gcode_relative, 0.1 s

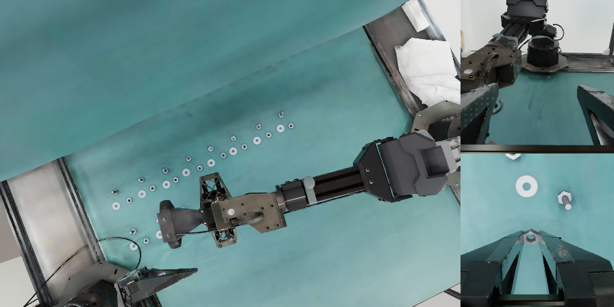R 102 126 49, 2 10 -99, 99 -16 1, 11. L 8 183 307, 3 -100 3, -100 -3 0, 62. Camera 136 75 760, 10 -5 -99, -42 -91 0

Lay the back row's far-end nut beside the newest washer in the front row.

T1 G91 G1 X0.1 Y-0.1 Z-6.8 A0.0 B0.0 C0.0 S0.0
